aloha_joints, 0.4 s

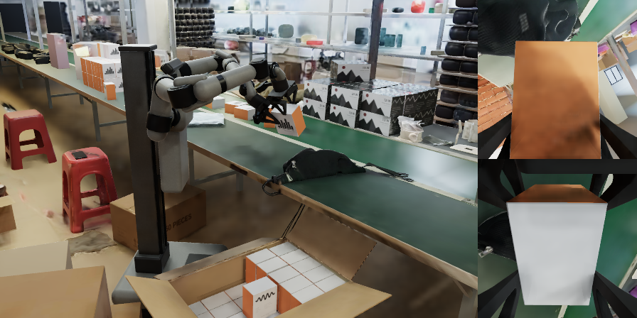R joints -80 60 -46 -105 5 -20 -77, 469 -91 725, 30 34 -89, 48 76 45, 61. L joints -94 46 -72 -128 -82 -33 -49, 444 -46 675, 85 -25 -47, 47 76 45, 62. Camera 455 -1688 1092, -10 93 -34, 99 11 0
[-1.647, 0.807, -1.249, -2.230, -1.423, -0.582, -0.850, 0.69, -1.402, 1.042, -0.796, -1.833, 0.090, -0.344, -1.340, 0.68]

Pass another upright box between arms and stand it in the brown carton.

[-1.648, 0.806, -1.244, -2.228, -1.421, -0.589, -0.836, 0.85, -1.399, 1.042, -0.796, -1.833, 0.087, -0.344, -1.328, 0.23]
